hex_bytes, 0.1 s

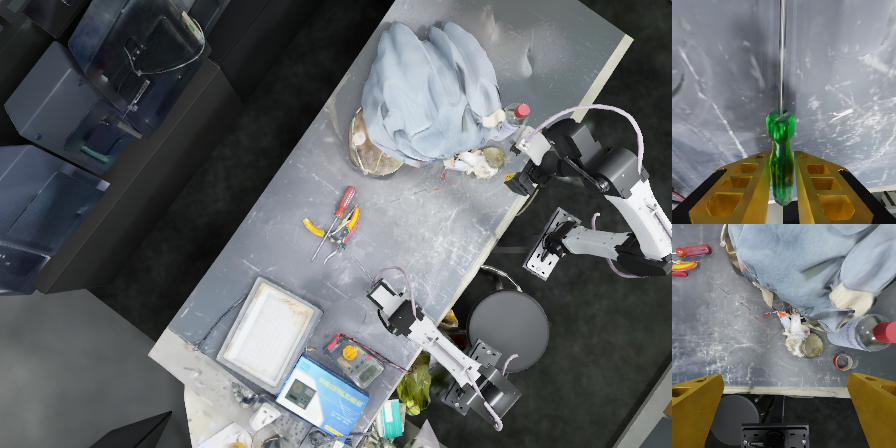R 431 1058 214, -38 90 23, 55 2 83, 94. L 177 1317 -162, 6 100 -4, 72 -2 69, 16. Camera 1356, 0 100 6, 100 0 0

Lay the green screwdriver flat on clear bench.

8008008008008008000007F67FD84B8047F97DEFFF
